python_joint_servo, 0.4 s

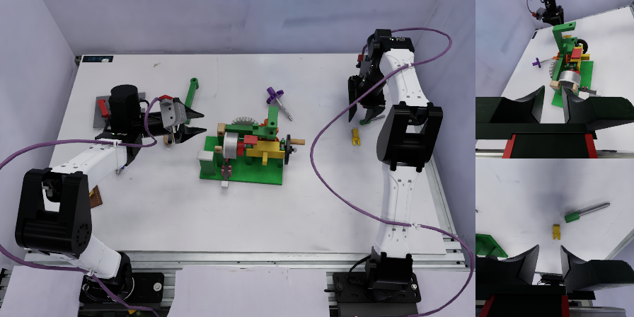R joints -4 142 135 -78 -5 1, 467 -326 74, 7 7 -99, -9 -99 -8, 43. L joints -8 89 50 16 65 41, 371 114 193, 27 -95 -17, -92 -20 -32, 35. Camera -155 3 955, 48 2 -88, 0 -100 -2
right.servo_j([-0.071, 2.475, 2.355, -1.367, -0.081, 0.018])
right.gripper.move(0.043)
left.servo_j([-0.133, 1.561, 0.871, 0.281, 1.129, 0.723])
left.gripper.move(0.035)

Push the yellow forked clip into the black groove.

right.servo_j([-0.058, 2.539, 2.406, -1.422, -0.002, -0.015])
right.gripper.move(0.044)
